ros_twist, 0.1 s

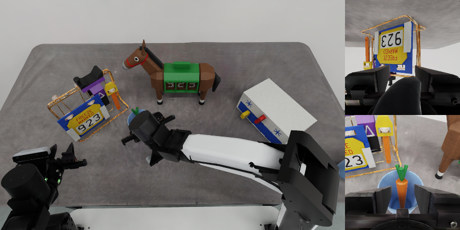R 323 103 128, 71 39 -58, 48 -88 0, 37. L 228 327 139, 91 11 -40, -12 99 -1, 43. Camera -5 8 695, 52 -1 -85, -1 -100 0

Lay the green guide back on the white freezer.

right_twist: {linear: {x: 0.118, y: -0.094, z: 0.170}, angular: {x: 0.02, y: -0.03, z: -0.46}}
right_gripper: {position: 0.046}
left_twist: {linear: {x: 0.000, y: 0.000, z: 0.000}, angular: {x: 0.00, y: 0.00, z: 0.00}}
left_gripper: {position: 0.042}
